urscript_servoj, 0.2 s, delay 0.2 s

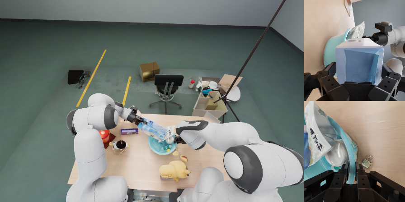R joints 72 -11 -68 -164 44 159 -75, 352 -168 83, 4 42 -91, -10 -90 -42, 12. L joints 10 38 -5 -112 -57 86 22, 454 69 130, -42 -89 -17, -13 -12 98, 84. Camera -44 24 1064, 63 1 -78, 4 -100 2
servoj([1.2589, -0.1847, -1.1792, -2.8576, 0.7634, 2.7712, -1.3151]) # right
rq_move(220) # right
servoj([0.1689, 0.6583, -0.0850, -1.9616, -0.9926, 1.5004, 0.3860]) # left
rq_move(2) # left

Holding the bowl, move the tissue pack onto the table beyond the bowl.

servoj([1.2588, -0.1863, -1.1792, -2.8589, 0.7634, 2.7739, -1.3151]) # right
rq_move(254) # right
servoj([0.1663, 0.6578, -0.0870, -1.9621, -0.9976, 1.5000, 0.3864]) # left
rq_move(1) # left
